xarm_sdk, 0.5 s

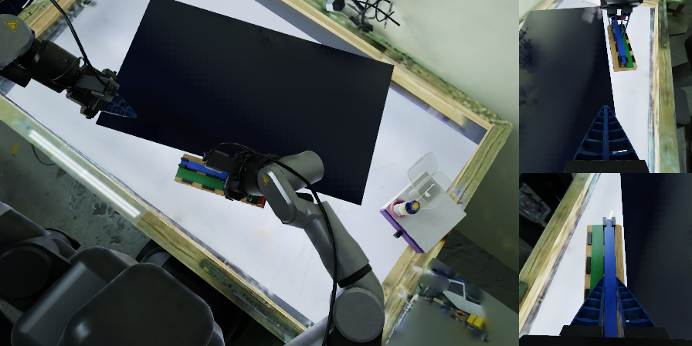R 350 82 73, -18 52 -84, 94 34 0, 18. L 326 356 132, 19 -68 -70, -96 -27 0, 0. Camera 249 -66 927, 18 9 -98, 60 -80 4
right.set_servo_cartesian([349.6, 82.4, 73.4, 179.9, -33.1, 109.6])
right.set_gripper_position(151)
left.set_servo_cartesian([326.1, 356.3, 132.2, -180.0, -45.3, -74.4])
left.set_gripper_position(0)

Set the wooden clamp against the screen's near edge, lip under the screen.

right.set_servo_cartesian([348.5, 84.2, 62.0, 180.2, -33.3, 109.6])
right.set_gripper_position(0)
left.set_servo_cartesian([326.1, 356.2, 132.2, -179.9, -45.2, -74.6])
